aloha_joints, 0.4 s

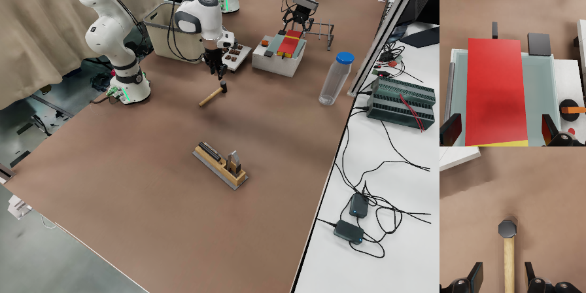R joints 14 -7 11 -153 16 147 -60, 375 -338 137, -2 13 -99, 95 -32 -6, 50. L joints -26 38 -4 -84 -29 122 74, 590 89 172, -16 -42 -89, -98 -1 19, 89. Camera 862 -1147 851, -31 50 -81, 88 48 -3
[-0.462, 0.662, -0.063, -1.471, -0.515, 2.138, 1.290, 1.00, 0.236, -0.130, 0.185, -2.675, 0.279, 2.571, -1.044, 0.56]

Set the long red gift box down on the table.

[-0.466, 0.686, -0.059, -1.459, -0.523, 2.178, 1.260, 1.00, 0.236, -0.130, 0.185, -2.675, 0.279, 2.571, -1.044, 0.57]
